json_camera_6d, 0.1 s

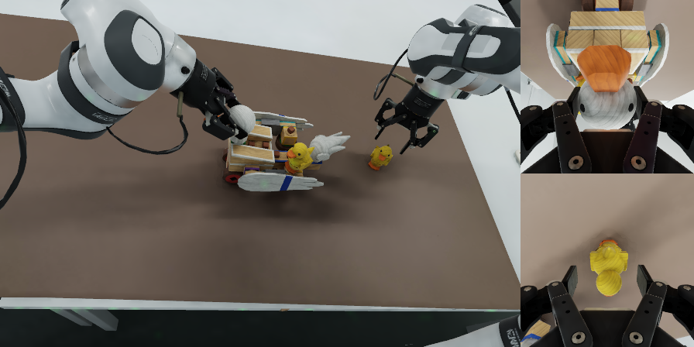R 333 -76 874, -30 67 68, 82 54 -17, 69. L -38 -103 685, 58 39 71, -6 -86 51, 63. Camera 714, 16 -52 -84
{"right": {"position": [0.333, -0.076, 0.874], "rotation": [0.483, -0.503, 0.716, 0.822, 0.542, -0.174], "gripper": 0.069}, "left": {"position": [-0.038, -0.103, 0.685], "rotation": [-0.810, 0.341, 0.477, -0.057, -0.856, 0.515], "gripper": 0.063}}

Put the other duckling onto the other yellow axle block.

{"right": {"position": [0.332, -0.072, 0.878], "rotation": [0.483, -0.505, 0.715, 0.823, 0.541, -0.173], "gripper": 0.069}, "left": {"position": [-0.042, -0.100, 0.695], "rotation": [-0.815, 0.340, 0.469, -0.057, -0.853, 0.519], "gripper": 0.022}}
